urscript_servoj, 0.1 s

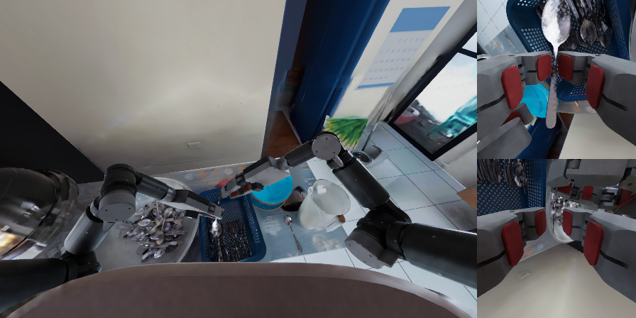R joints -59 105 -126 80 43 -82 31, 396 48 314, -5 73 -69, -23 66 72, 32. L joints -100 -94 143 -120 -18 102 133, 334 88 244, 9 -47 -88, 30 85 -43, 11. Torso joints 269. Base. Head 0 50. Camera 78 0 933, 63 0 -77, 0 -100 0
servoj([-1.0242, 1.8393, -2.2047, 1.3946, 0.7546, -1.4366, 0.5418]) # right
rq_move(178) # right
servoj([-1.7475, -1.6395, 2.4877, -2.0921, -0.3131, 1.7779, 2.3182]) # left
rq_move(229) # left
set_torso([0.269])
set_base([0.000, 0.000, 0.0000])
set_head([0.0001, 0.8781])

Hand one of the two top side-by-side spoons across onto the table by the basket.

servoj([-1.0242, 1.8526, -2.2105, 1.3594, 0.7523, -1.4163, 0.5241]) # right
rq_move(190) # right
rq_move(230) # left
set_base([0.000, 0.000, 0.0003])
